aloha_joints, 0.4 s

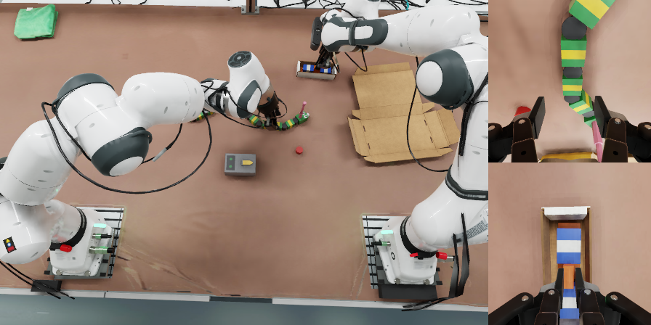R joints 8 43 10 -95 8 143 -75, 664 -286 48, 2 22 -98, 99 -11 -1, 15. L joints -62 46 8 -91 -41 148 -109, 406 -117 59, -5 -37 -93, 100 -10 -1, 56. Camera -142 -15 1094, 35 1 -94, 2 -100 -1
[-1.077, 0.803, 0.144, -1.588, -0.716, 2.588, -1.910, 0.64, 0.139, 0.745, 0.183, -1.659, 0.146, 2.487, -1.306, 0.17]

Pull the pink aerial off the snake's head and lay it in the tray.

[-1.076, 0.803, 0.144, -1.585, -0.715, 2.587, -1.911, 0.64, 0.088, 0.556, 0.254, -1.863, 0.232, 2.514, -1.356, 0.18]
